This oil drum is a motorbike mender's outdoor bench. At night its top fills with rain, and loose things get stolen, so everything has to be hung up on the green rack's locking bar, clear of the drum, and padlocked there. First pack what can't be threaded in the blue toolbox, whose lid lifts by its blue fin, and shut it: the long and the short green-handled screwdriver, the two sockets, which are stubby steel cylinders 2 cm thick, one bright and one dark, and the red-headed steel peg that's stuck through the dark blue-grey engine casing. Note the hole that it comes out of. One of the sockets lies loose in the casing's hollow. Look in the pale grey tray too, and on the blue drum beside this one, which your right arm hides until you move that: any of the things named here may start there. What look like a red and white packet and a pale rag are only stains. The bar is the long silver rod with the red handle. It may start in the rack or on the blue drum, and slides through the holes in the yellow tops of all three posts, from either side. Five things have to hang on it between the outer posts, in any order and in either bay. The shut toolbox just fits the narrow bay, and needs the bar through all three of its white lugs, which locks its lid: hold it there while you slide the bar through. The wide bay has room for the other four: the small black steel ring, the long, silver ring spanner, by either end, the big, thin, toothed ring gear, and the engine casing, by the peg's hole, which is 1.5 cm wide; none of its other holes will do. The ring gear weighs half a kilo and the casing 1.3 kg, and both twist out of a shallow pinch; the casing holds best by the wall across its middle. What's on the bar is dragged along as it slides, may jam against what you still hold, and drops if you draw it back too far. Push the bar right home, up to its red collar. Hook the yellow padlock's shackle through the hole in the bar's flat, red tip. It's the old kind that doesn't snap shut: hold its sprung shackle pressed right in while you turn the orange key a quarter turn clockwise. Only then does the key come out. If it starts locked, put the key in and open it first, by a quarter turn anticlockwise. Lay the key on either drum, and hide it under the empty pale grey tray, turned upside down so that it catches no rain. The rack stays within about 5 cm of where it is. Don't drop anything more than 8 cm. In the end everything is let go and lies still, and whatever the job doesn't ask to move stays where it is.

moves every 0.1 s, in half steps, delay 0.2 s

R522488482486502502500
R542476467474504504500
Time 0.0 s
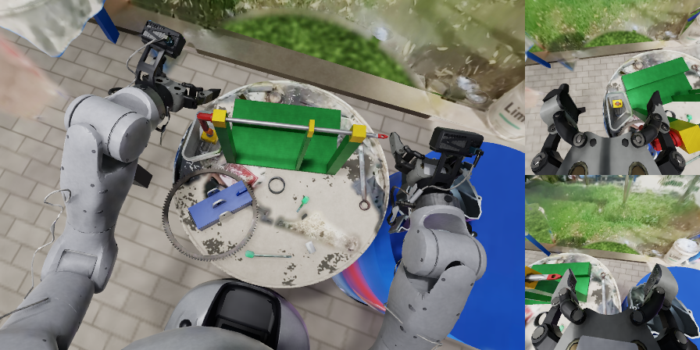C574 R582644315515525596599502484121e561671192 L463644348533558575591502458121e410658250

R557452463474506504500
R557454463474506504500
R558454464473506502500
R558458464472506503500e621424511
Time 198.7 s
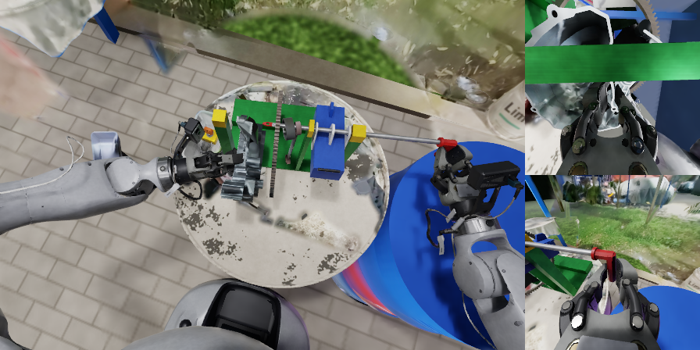C574 R594647309487506599599502513015e611616173 L489663308598498520499400498007e376615262

L507476502502500493494
L508476504502500493494
L507476502502500493494
L507476502504500492494
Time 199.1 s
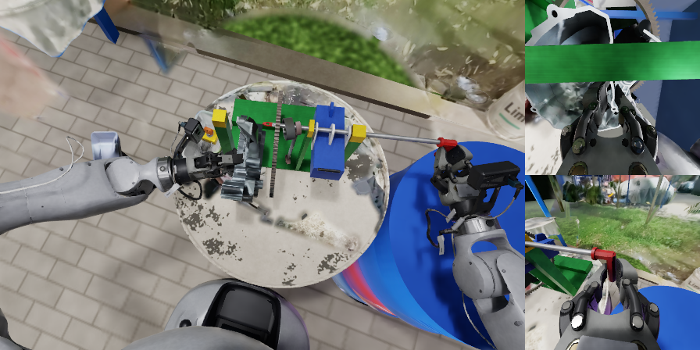C574 R594647309487506599599502513015e611616173 L489663308598498520498400498007e376615262

L507476502504500494494
L508476499503502495494
L508476499502502493494
L507474502502500493494
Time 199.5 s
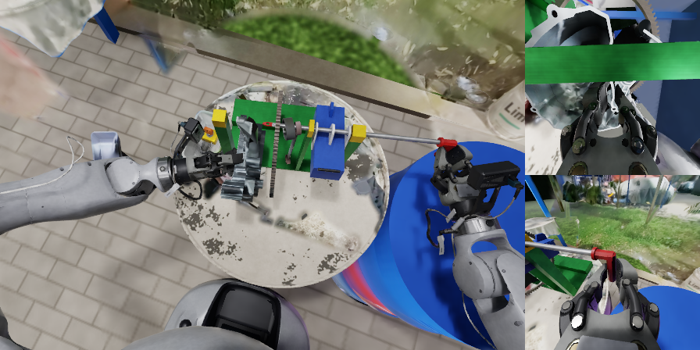C574 R594647309487506599599502513015e611616173 L489663308598498520499400498007e376615262

L507474502502500493494
L507476502502500493494
L507476502504500494494
L507476502504500494494
L506476500502502493494
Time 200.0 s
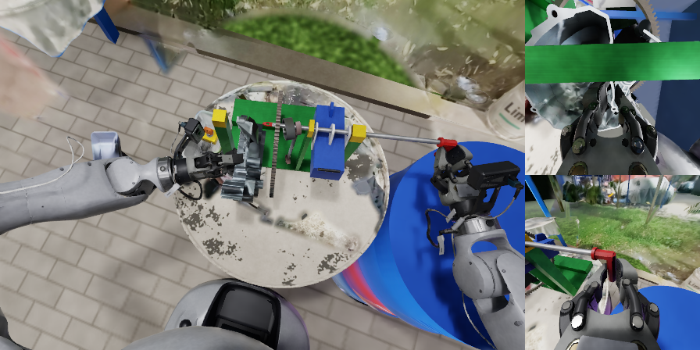C574 R594647309487506599599502513015e611616173 L489663308598498520498400498007e376615262

L506474500502502493494
L507476502503500495494
L508476504504500494494
L507476502504500492494
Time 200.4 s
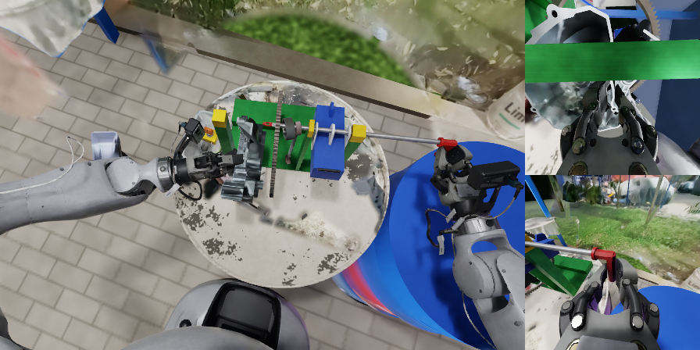C574 R594647309487506599599502513015e611616173 L489663308598498520498400499007e376615262

L507474502502500493494
L507476502502502493494
L506476500503502495494
L507476502504500494494
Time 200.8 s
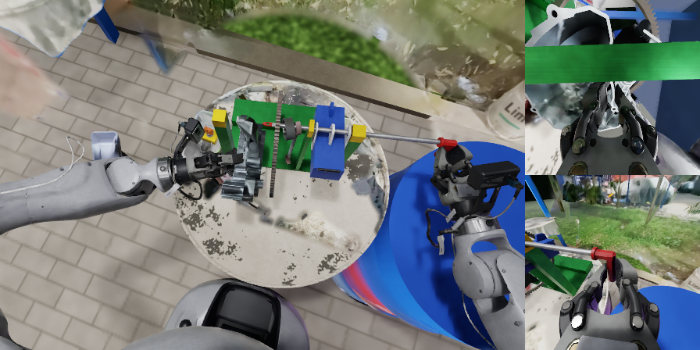C574 R594647309487506599599502513015e611616173 L489663308598498520498400499007e376615262

L507474502504500492494
L507474502502500493494
L507476502502500493494
L506476500503500495494
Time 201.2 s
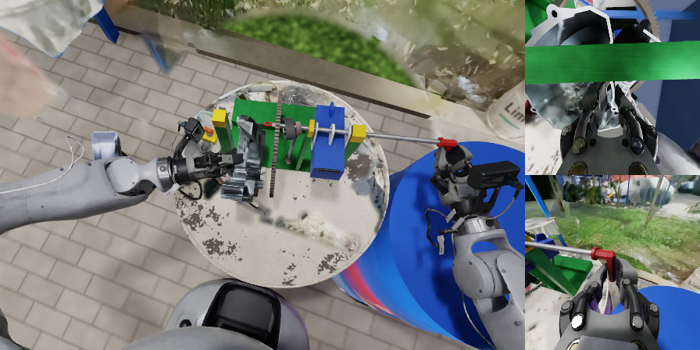C574 R594647309487506599599502513015e611616173 L489663308598498520498400498007e376615262

L507476502503500495494
L506478500502502493494
L507476502502502493494
L507476502504500492494
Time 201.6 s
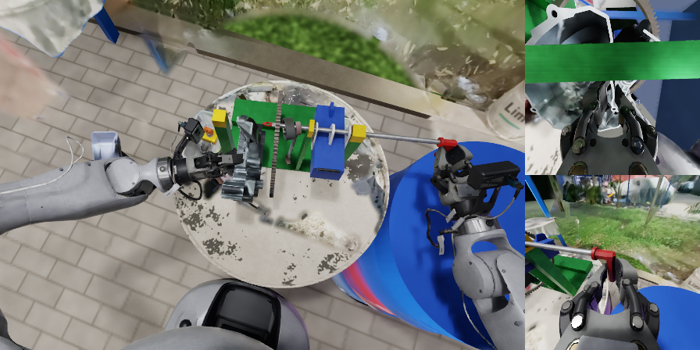C574 R594647309487506599599502513015e611616173 L489663308598498520498400499007e375614262

L509476501504500494494
L509476501503500495494
L508476499502502493494
L506474500502502493494
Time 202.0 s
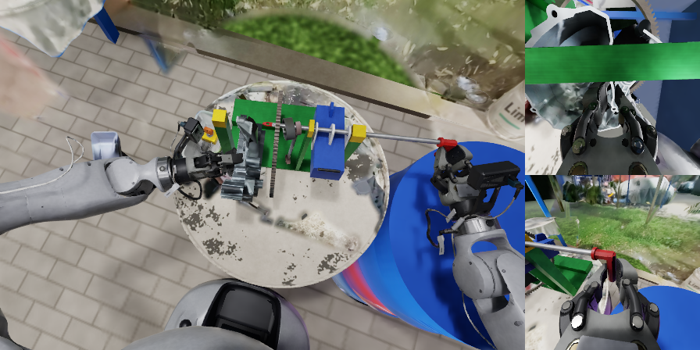C574 R594647309487506599599502513015e611616173 L489663308598498520499400498007e375615262

L507476502504500492494
L507476502504500494494
L507476502503500495494
L507476502502502493494
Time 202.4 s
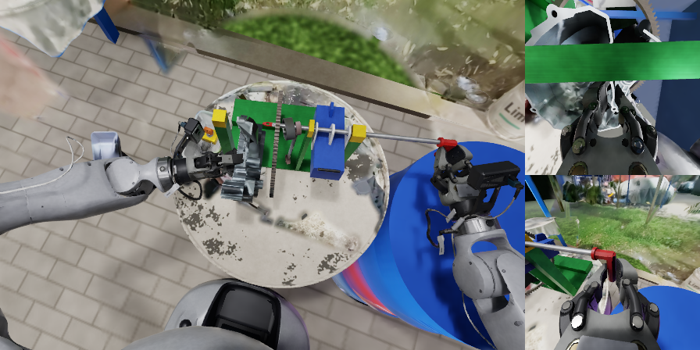C574 R594647309487506599599502513015e611616173 L489663308598498520498400498007e376615262

L507476502502500493494
L507476502504500492494
L508476499504502492494
L508476499503502495494
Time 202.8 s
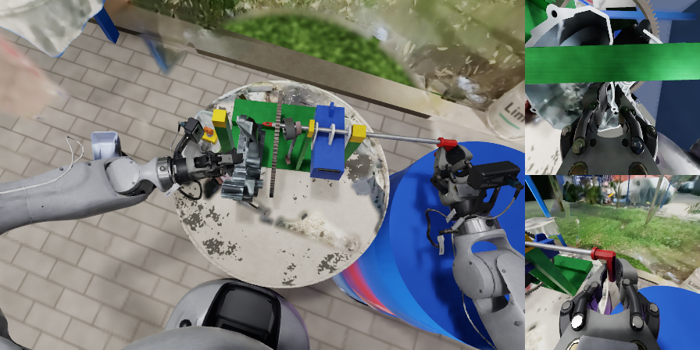C574 R594647309487506599599502513015e611616173 L489663308598498520498400498007e376615262

L507476502
L507476502502500493494
L507474502504500492494
L507474502504500492494
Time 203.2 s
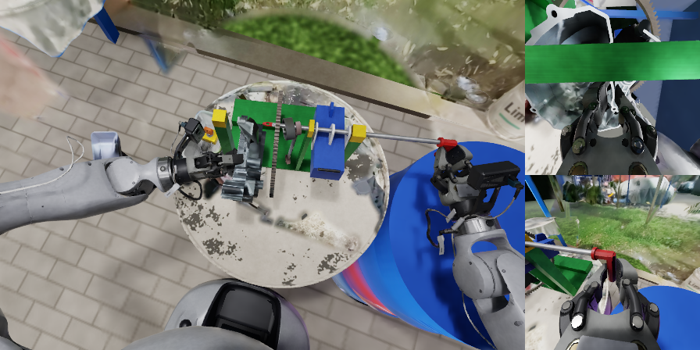C574 R594647309487506599599502513015e611616173 L489663308598498520499400498007e376615262

L506476500502500493494
L506476500502500493494
L506470500503500495494
L506466500503500495494
L506460500504502492494
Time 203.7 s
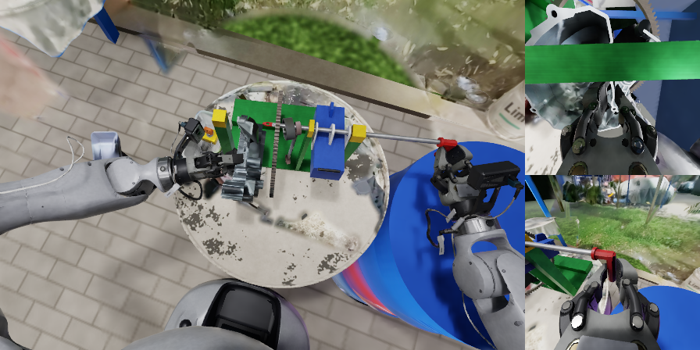C574 R594647309487506599599502513015e611616173 L489662308598498520498400499007e375614262

L507460502504502492494
L507458502502500493494
L507458502503500495494
L507464502504500494494
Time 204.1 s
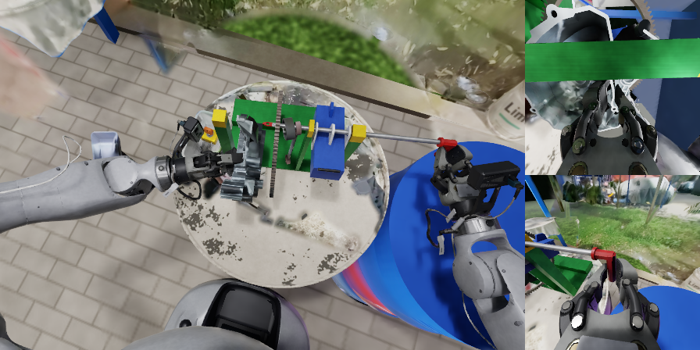C574 R594647309487506599599502513015e611616173 L489660307598498520498400499007e374613261

L507470502504500492494e496504495
L507474502504502492494e499506496
L506476500503502495494
L505478503
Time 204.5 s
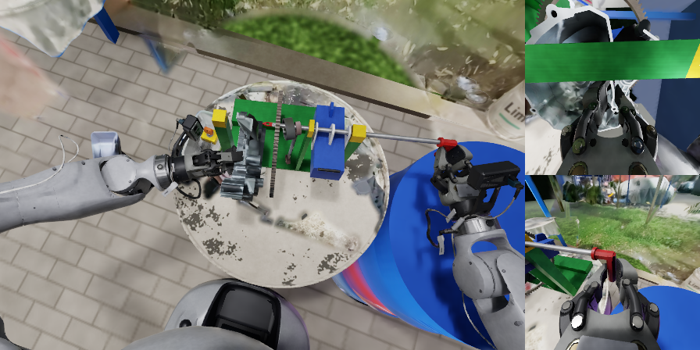C574 R594647309487506599599502513015e611616173 L490658307598497520498400498007e374613261

L504476501502500493494
L507474502504500492494
L507474502504500492494
L506474500504500492494
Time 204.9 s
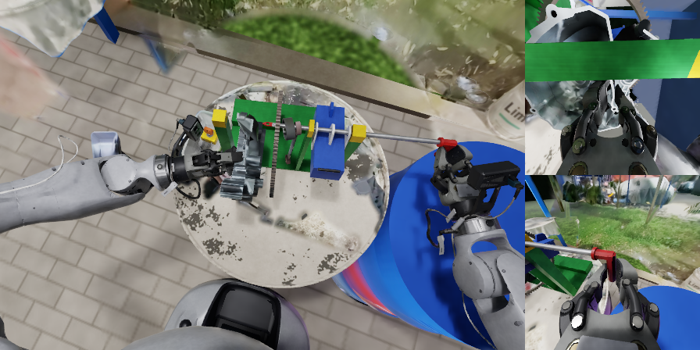C574 R594647309487506599599502513015e611616173 L489659307598498520498400499007e373613260

L506474500502500493494
L506474500503502495494
L506476500503502495494
L507476502504500492494
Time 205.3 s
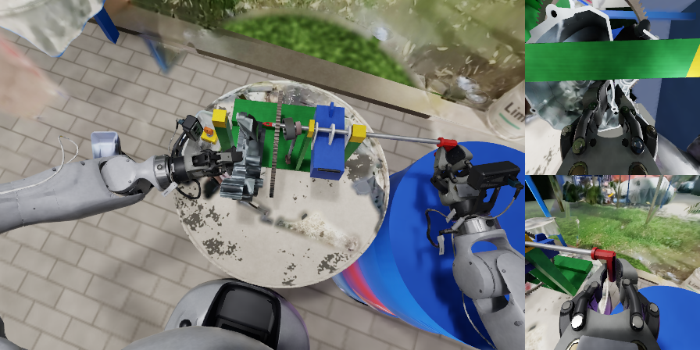C574 R594647309487506599599502513015e611616173 L489658307598498520498400499007e373613260

L508474504504500492494
L507476502503500495493
L507476502503500495494
L507474502504502492494
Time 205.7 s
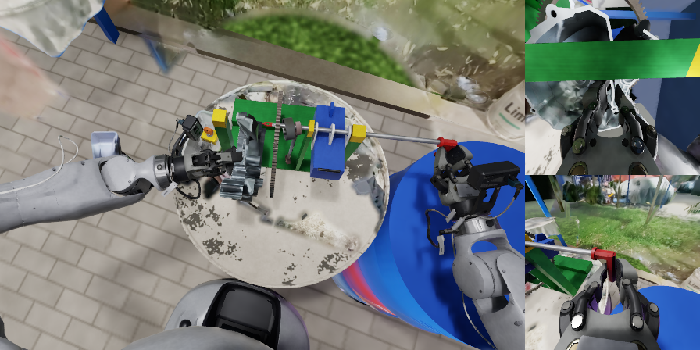C574 R594647309487506599599502513015e611616173 L489659307598498520498400499007e373613260

L507474502504502492494
L507474502504500492494
L507474502502500493494
L508474499502500493494
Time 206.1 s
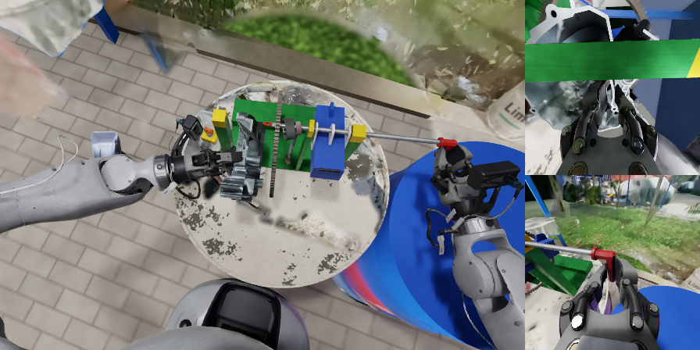C574 R594647309487506599599502513015e611616173 L489659308598498520498400498007e374614261

L508474499503502495494
L506476500504502494493
L506474500504500492493
L505474503504500492493
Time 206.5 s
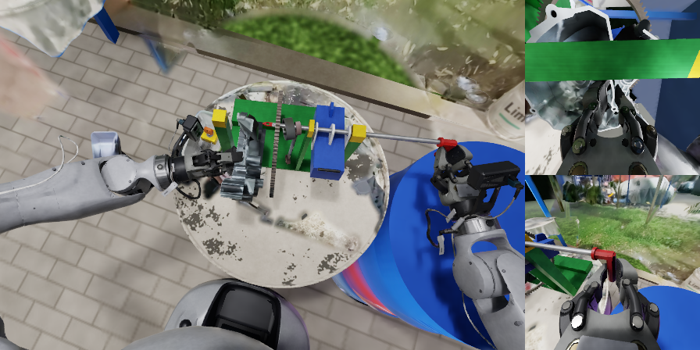C574 R594647309487506599599502513015e611616173 L489659307598498519499400499007e374613260

L506476500503500495493
L506476500503500495493
L506476500502502493493
L507474502504502492494
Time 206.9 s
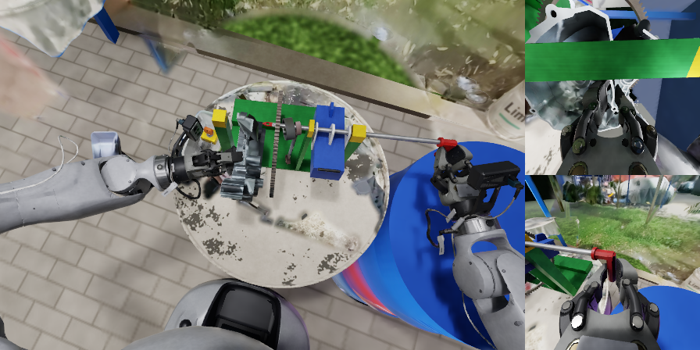C574 R594647309487506599599502513015e611616173 L489659307598498520499400498007e373613260

L507474502504500492493
L507474502504500494493
L508474499503502495494
L508474499502502493493
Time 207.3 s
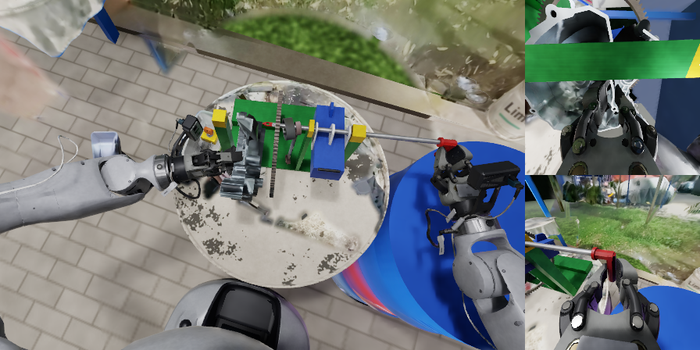C574 R594647309487506599599502513015e611616173 L489658308598498520498400498007e373613260

L507474502504500492493
L507474502504500492493
L507476502502500493493
L506476500502500493493
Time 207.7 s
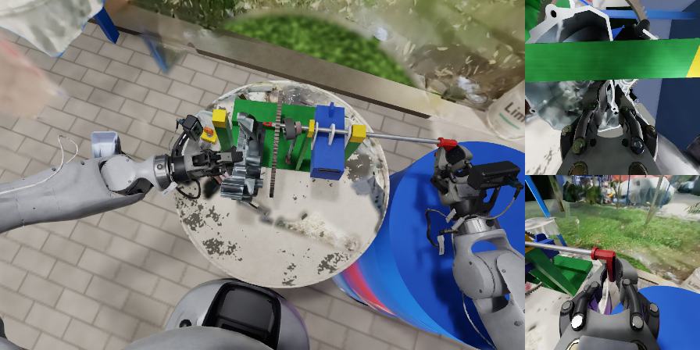C574 R594647309487506599599502513015e611616173 L489658308598498520498400498007e373613260

L506476500503502495493
L506476500503502495493
L507476502504500492493
L507474502504500492493
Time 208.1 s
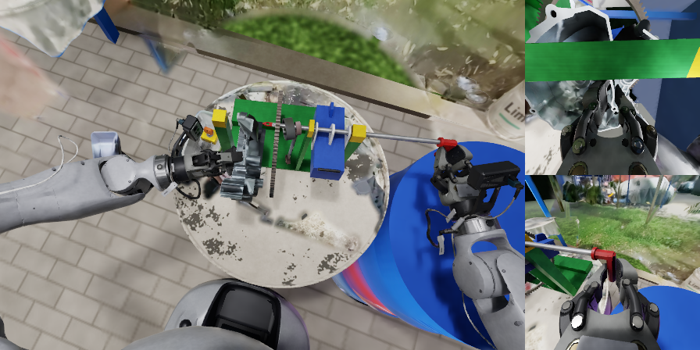C574 R594647309487506599599502513015e611616173 L489659307598498519499400499007e373613260

L507476502502500493493
L506476500503502495493
L506476500503502495493
L507476502504500494493
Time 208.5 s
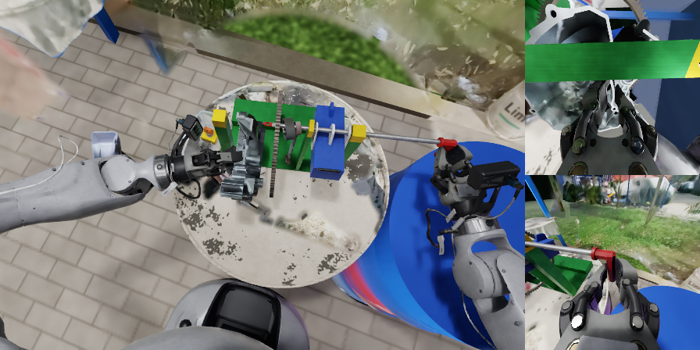C574 R594647309487506599599502513015e611616173 L489658307598498520498400499007e373613260

L507474502504500492493
L506474500502500493493
L506474500502502493493
L506476500502502493493
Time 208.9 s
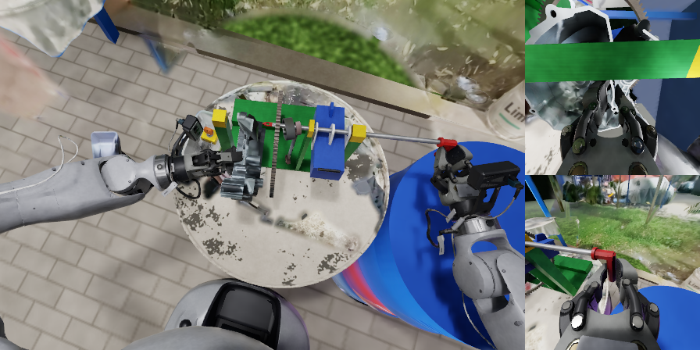C574 R594647309487506599599502513015e611616173 L489658307598498520498400498007e373613260

L507476502504500494493
L507476502504500494493
L508476499502500493493
L508474499502502493493
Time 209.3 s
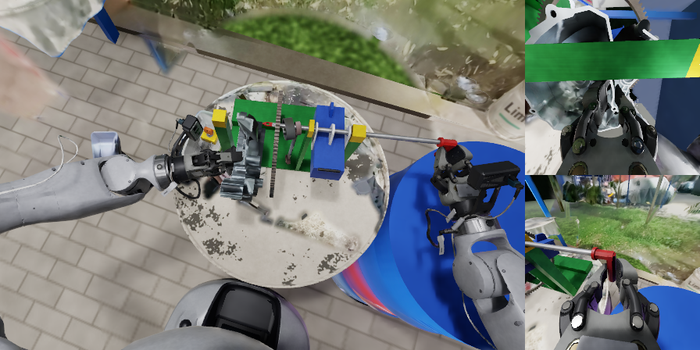C574 R594647309487506599599502513015e611616173 L489658308598498520498400498007e373613260

L506474500502502493493
L507476502503500495493
L508476504503500495493
L507476502504500494493
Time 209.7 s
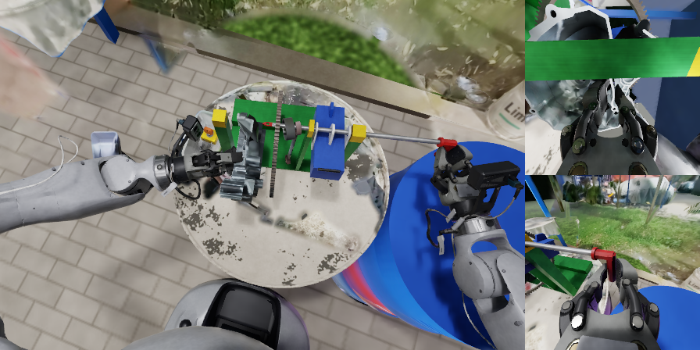C574 R594647309487506599599502513015e611616173 L489658307598498520498400499007e373613260

L506474500504502492493
L506474500504502492493
L507474502502500493493
L507476502502500493493
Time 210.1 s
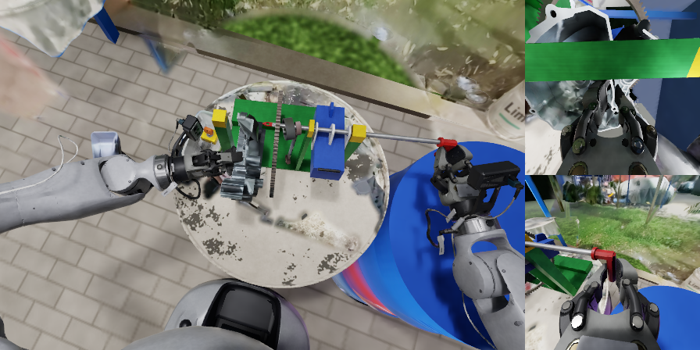C574 R594647309487506599599502513015e611616173 L489658307598498520498400498007e373613260

L507476502502500493493
L506476500503500495493
L508476499504500494493
L508476499504502494493
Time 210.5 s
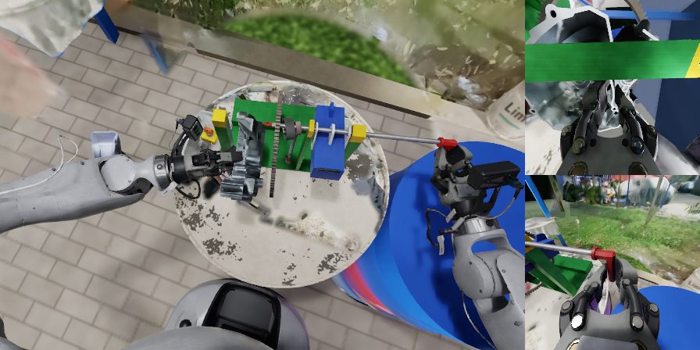C574 R594647309487506599599502513015e611616173 L489658308598498520498400499007e373613260

L507476502502502493493
L507474502502502493493
L507474502504500492493
L507474502504500492493
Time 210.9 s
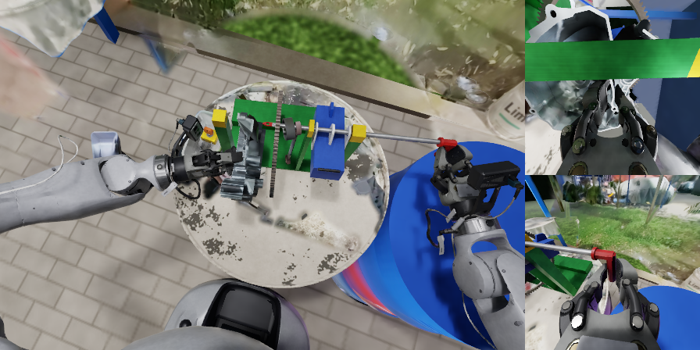C574 R594647309487506599599502513015e611616173 L489659307598498520499400499007e373613260

L506474500502500493493
L508476499503502495493
L508476499503502495493
L507476502504500492493
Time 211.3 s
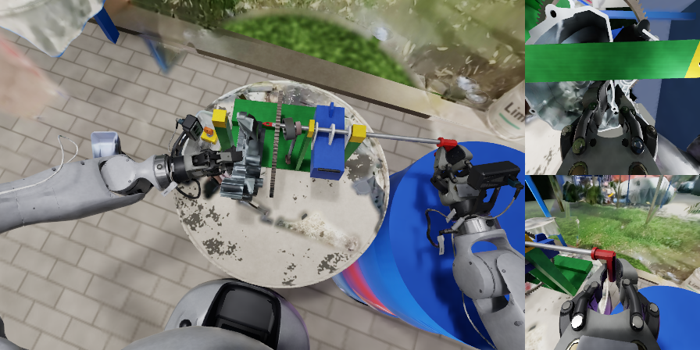C574 R594647309487506599599502513015e611616173 L489658307598498520498400499007e373613260

L507474502504500492493
L507476502503500495493
L506476500503502495493
L506474500502502493493
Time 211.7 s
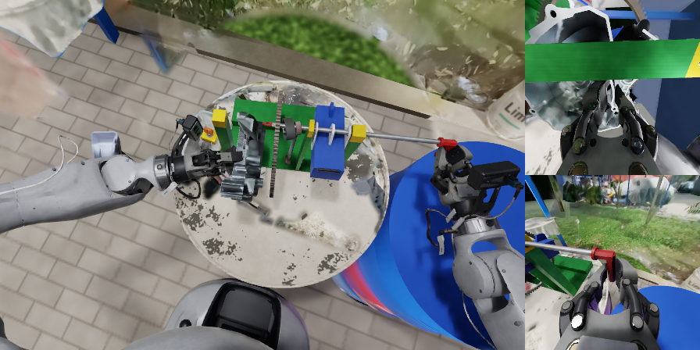C574 R594647309487506599599502513015e611616173 L489658307598498520498400498007e373613260

L507474502504500492493
L506474504504500494493
L507476502504500494493
R479502500496496501490 L506476500502500493493
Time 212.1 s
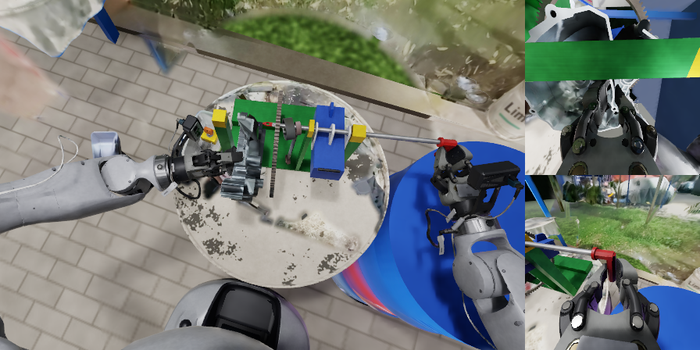C574 R594647309487506599599502513015e611616173 L489658307598498520498400498007e373613260

R460506500492492502490 L507476502502500493493
R444504497482492504490 L506476500502502493493
R436502496475492506490 L506476500502502493493
R425500495470490505490 L506476500504500494493
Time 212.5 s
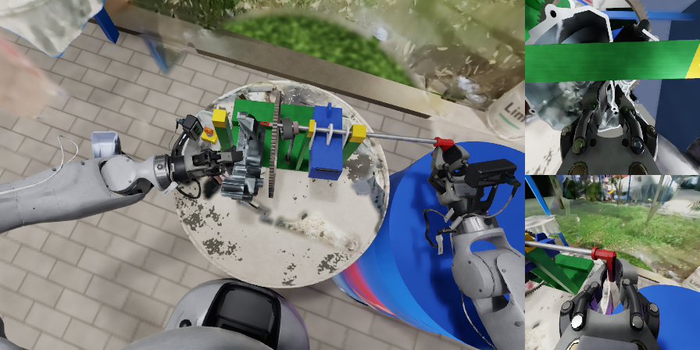C574 R592648309487512598599503513015e612615173 L489658307598498520498400499007e373613260

R408500494468488506490 L507476502504500494493
R412500495466490507490 L506474500502502493493
R424500493466492507490 L506474500502502493493
R431500495468492506490 L507476502504500492493
